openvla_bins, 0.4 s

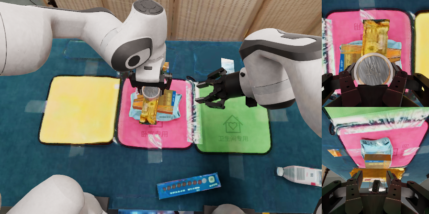R 135 -48 764, -71 14 69, -14 93 -34, 44. L -34 -54 792, -2 53 85, -100 -6 2, 59. Camera 869, 1 -34 -94

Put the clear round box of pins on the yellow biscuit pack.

128 128 128 128 128 128 133 128 126 121 128 128 128 254
